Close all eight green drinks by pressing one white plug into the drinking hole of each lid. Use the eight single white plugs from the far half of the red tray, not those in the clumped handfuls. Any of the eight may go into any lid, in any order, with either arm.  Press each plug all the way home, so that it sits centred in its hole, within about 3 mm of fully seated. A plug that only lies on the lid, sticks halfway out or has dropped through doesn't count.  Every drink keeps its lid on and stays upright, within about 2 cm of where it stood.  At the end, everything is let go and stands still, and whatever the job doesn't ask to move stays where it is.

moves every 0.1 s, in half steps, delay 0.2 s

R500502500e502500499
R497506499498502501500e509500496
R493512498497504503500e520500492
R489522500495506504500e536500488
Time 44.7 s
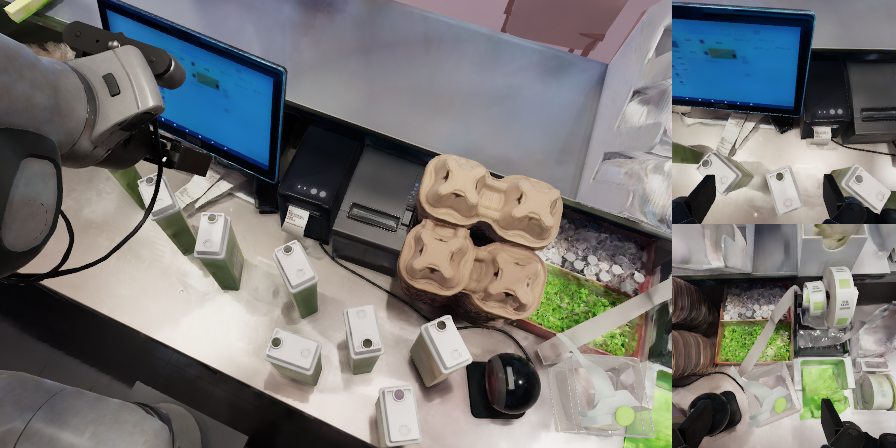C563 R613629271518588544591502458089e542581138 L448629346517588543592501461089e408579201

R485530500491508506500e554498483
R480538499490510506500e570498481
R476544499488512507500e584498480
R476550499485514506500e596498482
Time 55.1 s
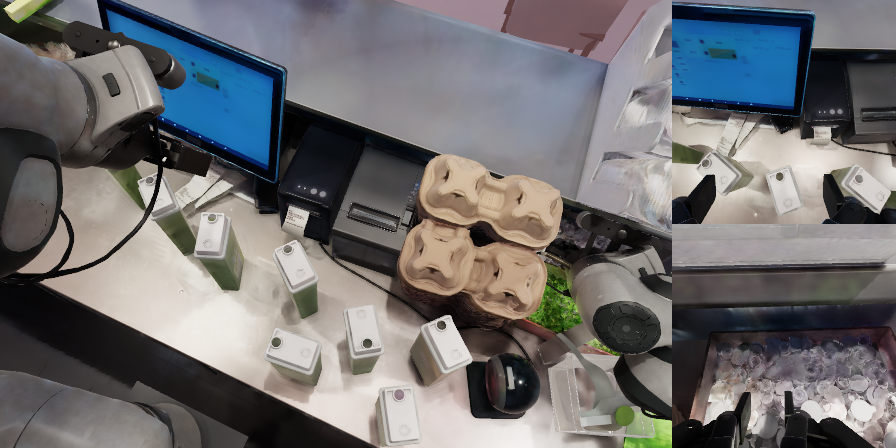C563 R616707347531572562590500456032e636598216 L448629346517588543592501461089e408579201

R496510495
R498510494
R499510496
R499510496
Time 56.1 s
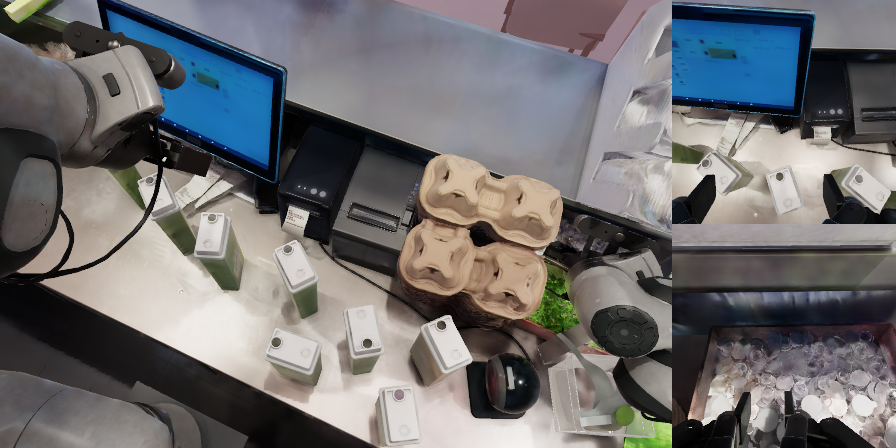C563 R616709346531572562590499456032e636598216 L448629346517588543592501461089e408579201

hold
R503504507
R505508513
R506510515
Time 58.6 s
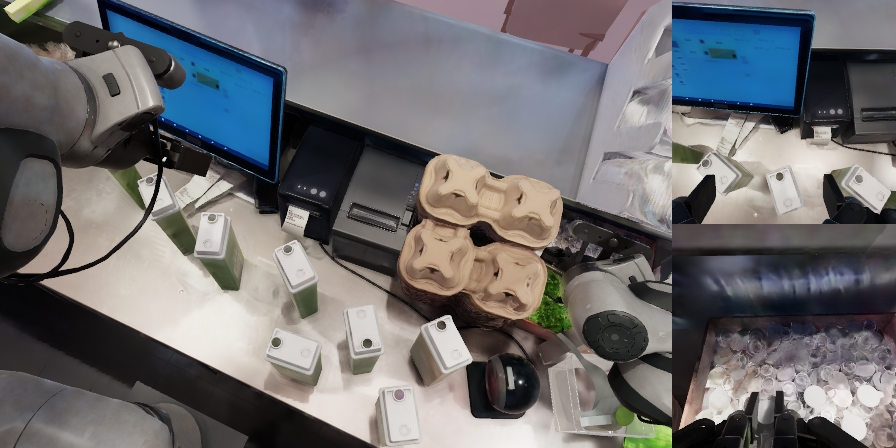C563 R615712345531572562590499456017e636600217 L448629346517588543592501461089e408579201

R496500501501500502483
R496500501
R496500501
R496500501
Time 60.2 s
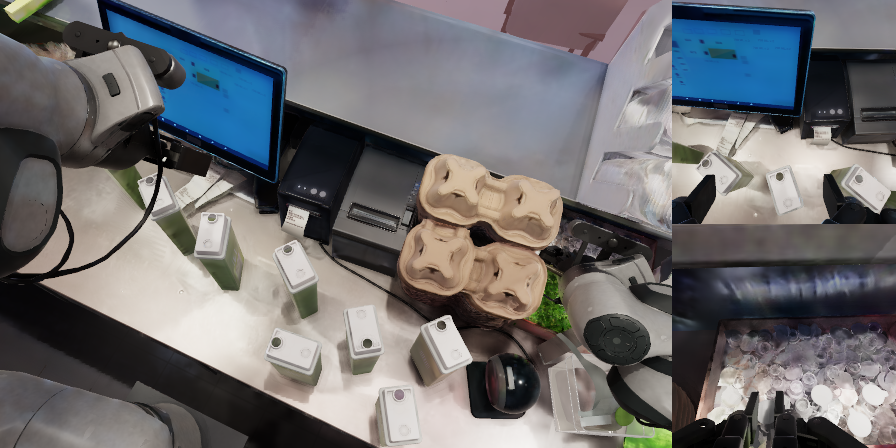C563 R612708344529571564591501458017e637600212 L448629346517588543592501461089e408579201

R480416400497508497490
R472412380491520499490
R471412365487532501490
R470416359485540500490
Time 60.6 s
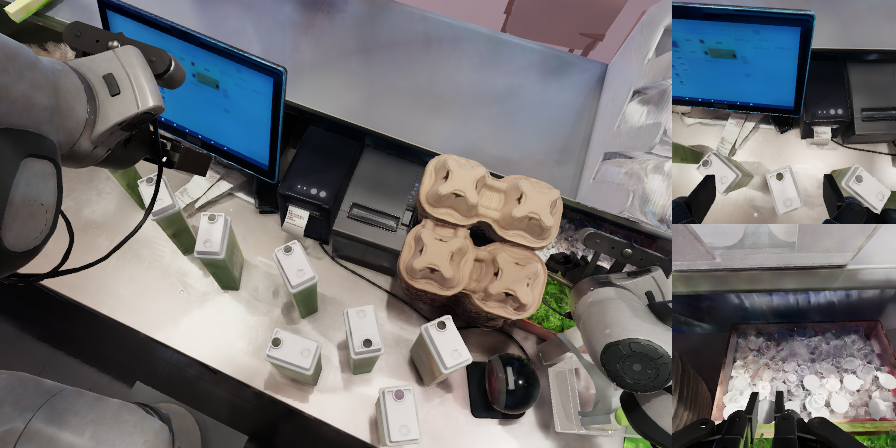C563 R609696335528570566590504457017e634592200 L448629346517588543592501461089e408579201

R469422355484542498490
R463426351482546498490
R454426350484548502490
R437428357484544504490
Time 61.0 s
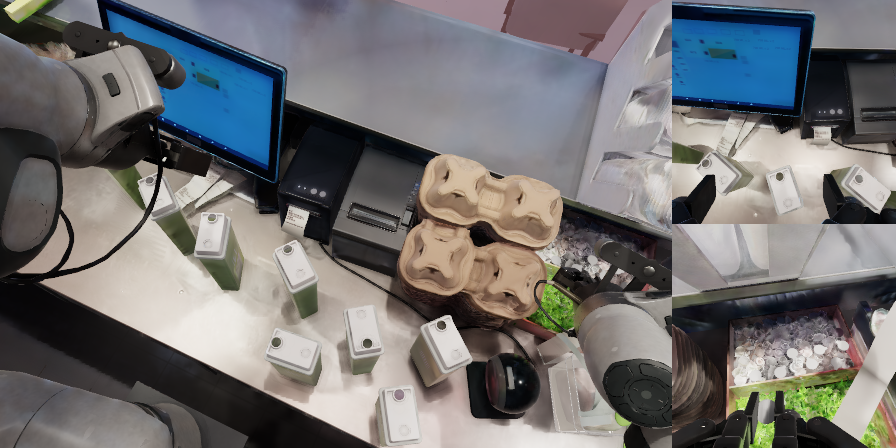C563 R603680317538574556581503442017e624579185 L448629346517588543592501461089e408579201

R422430367490540506490
R403438390494532507490
R391444408497524508490
R369458433498512507490
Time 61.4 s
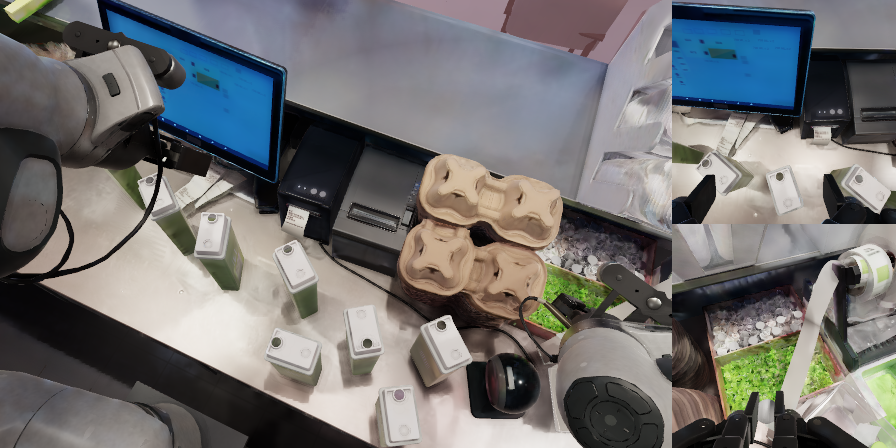C563 R593668298548577542568498427017e615574173 L448629346517588543592501461089e408579201

R350468451500502506490
R326480474501490504490
R313488489503482501490
R308498502504476499490
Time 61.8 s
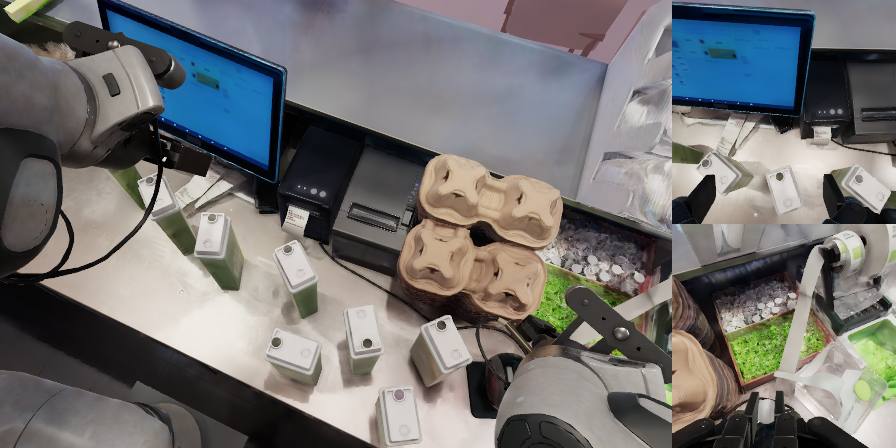C563 R574661289547577542567499426017e614573173 L448629346517588543592501461089e408579201

R308504513503474497490
R309508523502472495490
R306512531503470497490
R316516534503472497490
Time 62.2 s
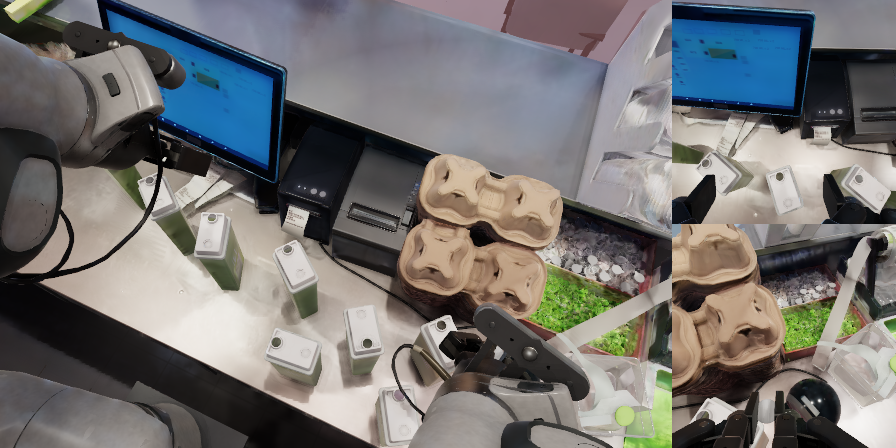C563 R548660289541575552578500438017e610567185 L448629346517588543592501461089e408579201

R326518534501474497490
R348522529502480499490
R364522525502484499490
R384524522501488502490
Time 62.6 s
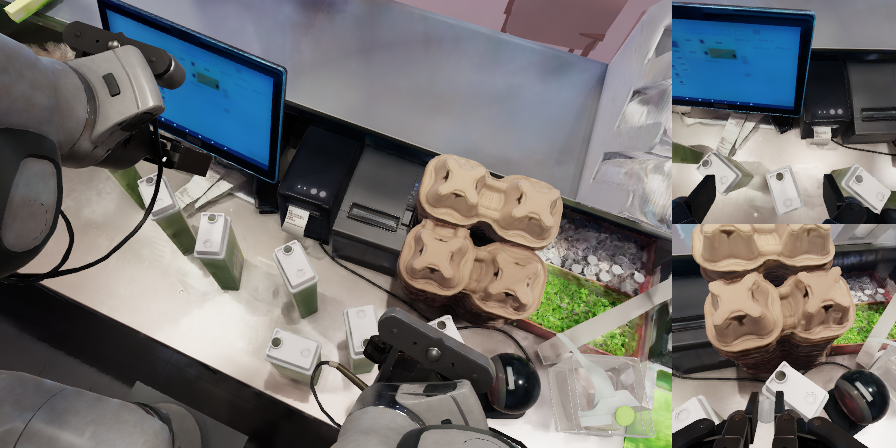C563 R526660292534572560588499452017e598559196 L448629346517588543592501461089e408579201

R398526519501490502490
R420530514500492504490
R434532513500496504490
R450532509
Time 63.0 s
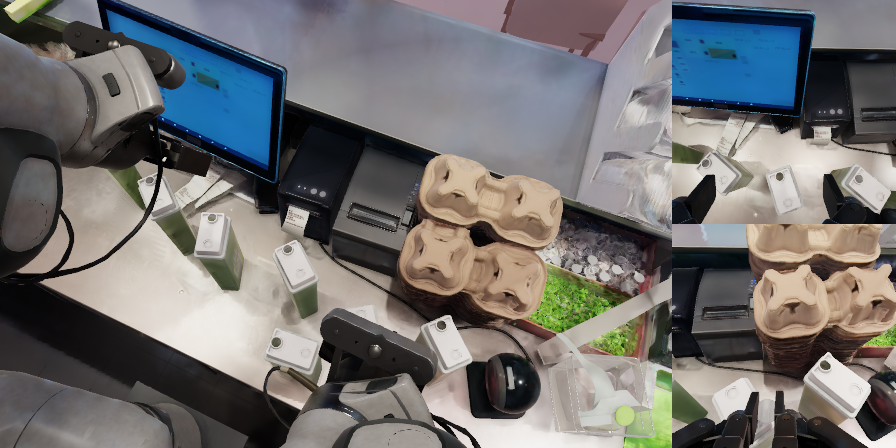C563 R515662294531571563591498458017e587555201 L448629346517588543592501461089e408579201

R458532508
R462530508
R464528508500500506490
R467522509500500506490
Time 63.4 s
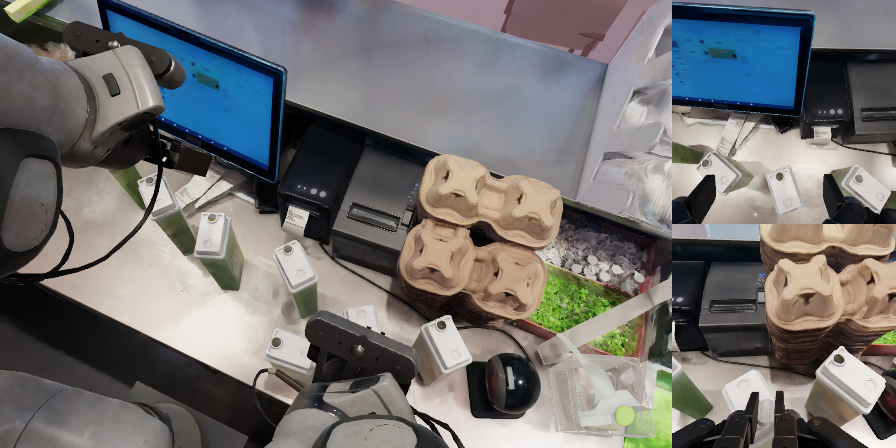C563 R513665294531571563591497459017e582554202 L448629346517588543592501461089e408579201

R467516509500500506490
R467512509500500506490
R467512509501500508490
R469512508501500508490
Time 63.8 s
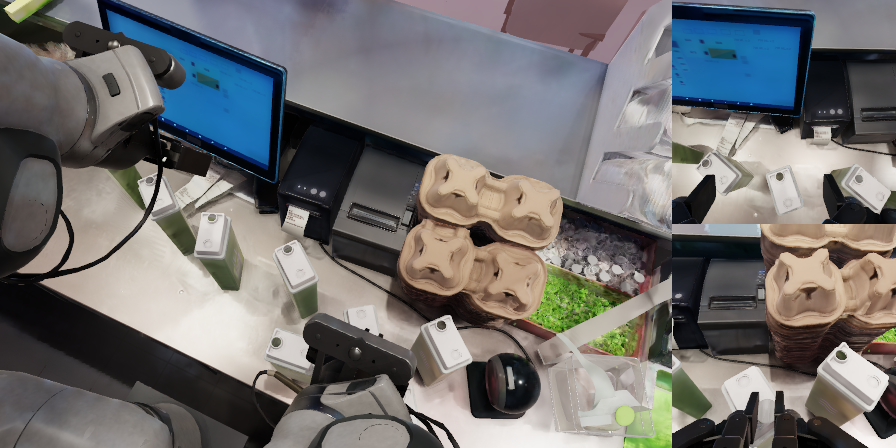C563 R512666294531571563591497459017e580553203 L448629346517588543592501461089e408579201

R469512508501500508490
R475510508
R483508507
R491506506
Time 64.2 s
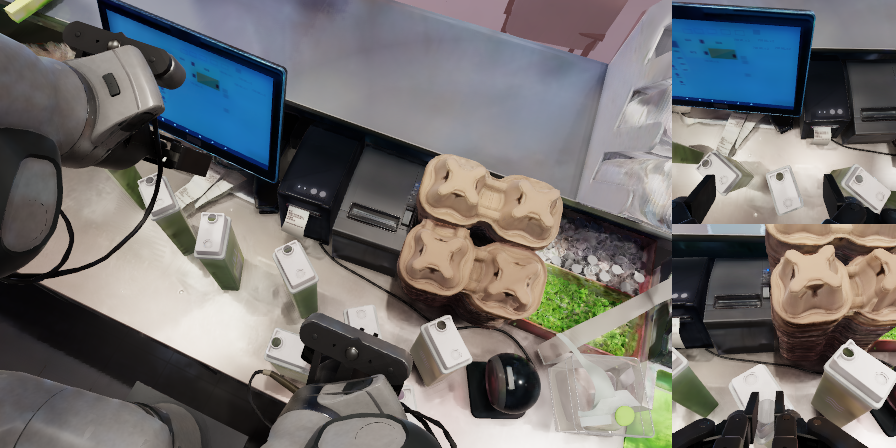C563 R510667294529572563591499459017e578553203 L448629346517588543592501461089e408579201

R497502503
hold
hold
R503498497
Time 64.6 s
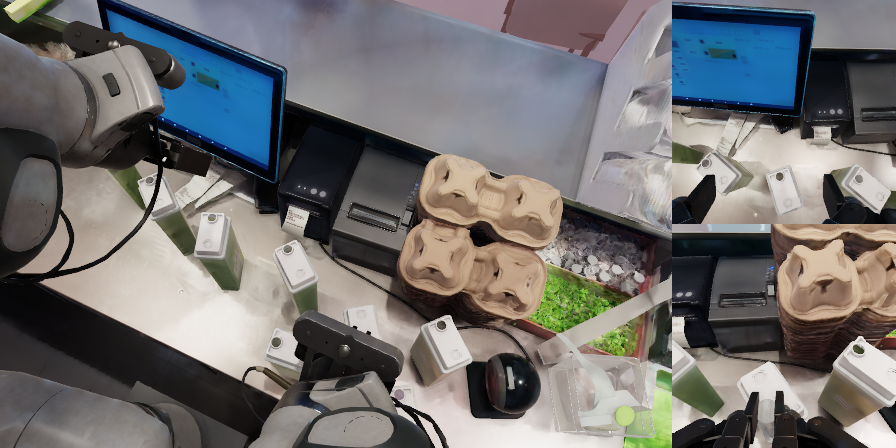C563 R508668295529572563591500459017e576553204 L448629346517588543592501461089e408579201

R503498497
R503498497
R503498497
R503498497
R503498497
R503498497
R503498497
R503500497
R503500497
R503502497
hold
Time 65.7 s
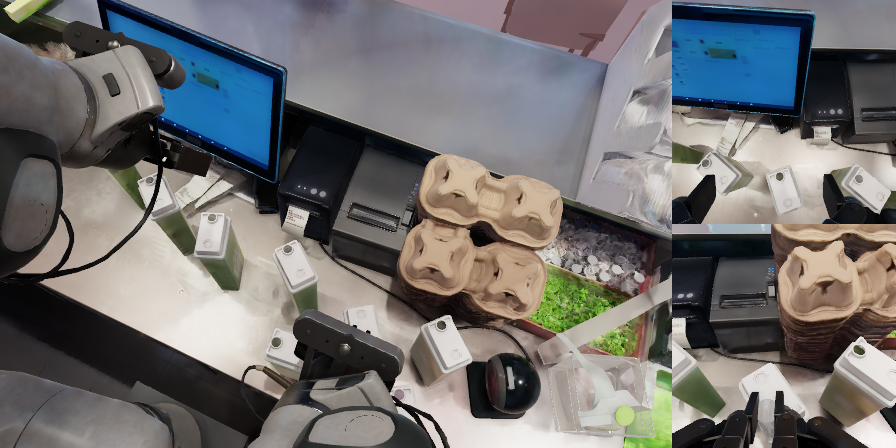C563 R508668295528572563591501459017e576553204 L448629346517588543592501461089e408579201

hold
hold
hold
hold
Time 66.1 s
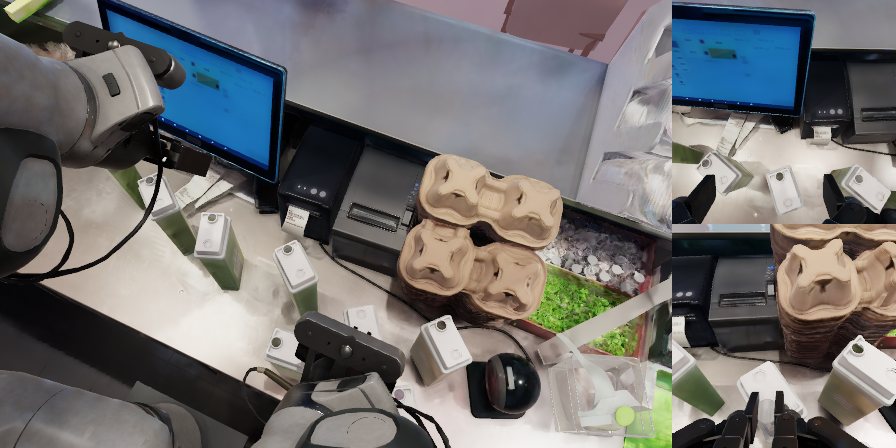C563 R508668295528572563591500459017e577553204 L448629346517588543592501461089e408579201

R504500509
R505502519
R510504531
R509508539
R507514540
R503518542
R499522535
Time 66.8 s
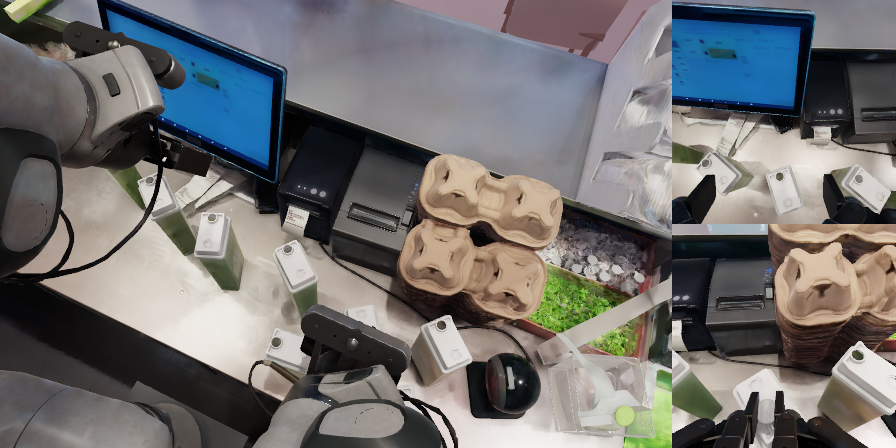C563 R511668298528572563591501459017e577553205 L448629346517588543592501461089e408579201

R496524529
R494524524
R494524522
R493520520
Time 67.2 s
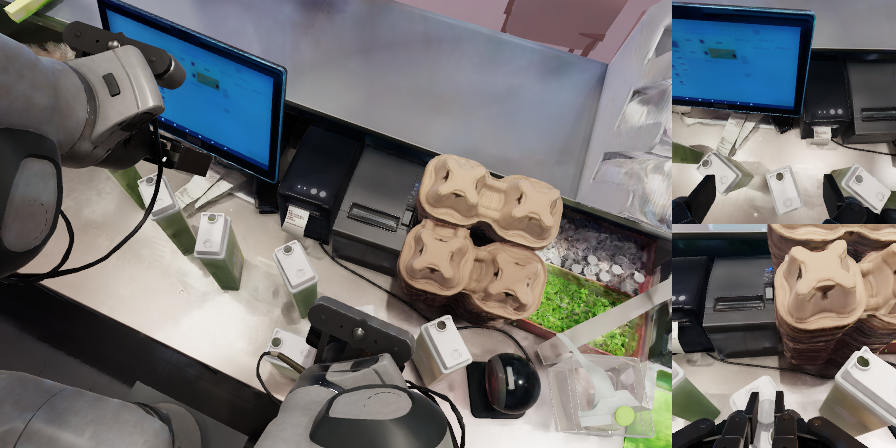C563 R511671300528572563591500459017e575553206 L448629346517588543592501461089e408579201

R493516520
R494510517
R494508517
R494506517502502499517
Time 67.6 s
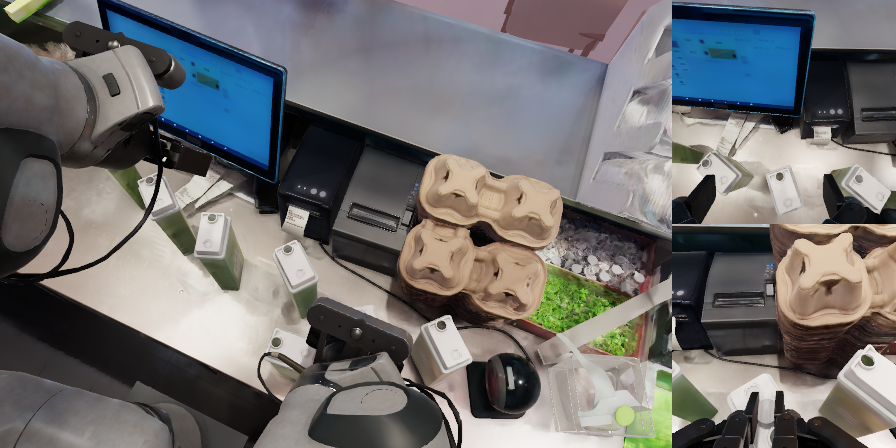C563 R511673300528572563592499460017e573553206 L448629346517588543592501461089e408579201

R494506517503502501517
R493506516502502499517
R495504510502502499510
R495502504
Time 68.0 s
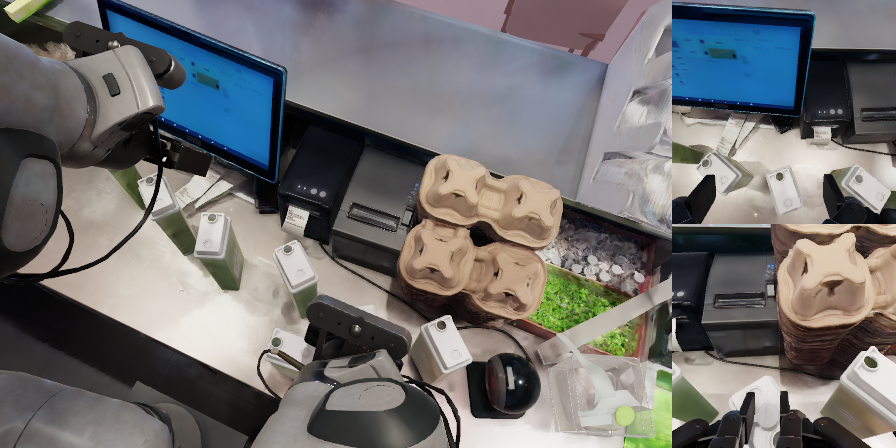C563 R511673302528572563591500459033e571553207 L448629346517588543592501461089e408579201

hold
hold
R499498496
R500498496
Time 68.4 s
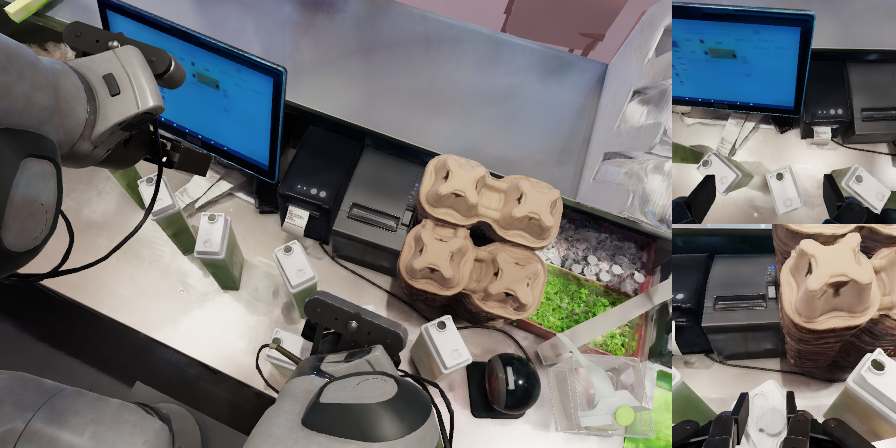C563 R511674303529572563591500459035e568552207 L448629346517588543592501461089e408579201

R500498496
R503498497
R503498497
R503498497
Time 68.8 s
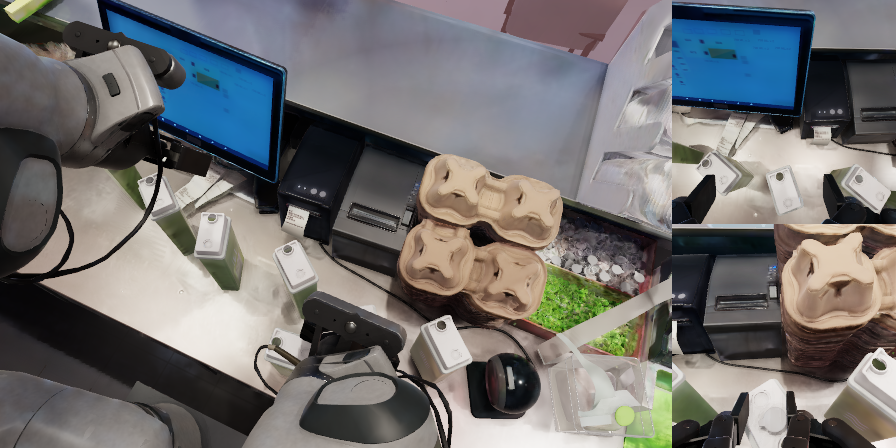C563 R510674303529572564591500459035e568552207 L448629346517588543592501461089e408579201

R503498497
R503498497
R503498497
R503498497
R502498495
R502500495
R502500495
R503500497
R503500497
hold
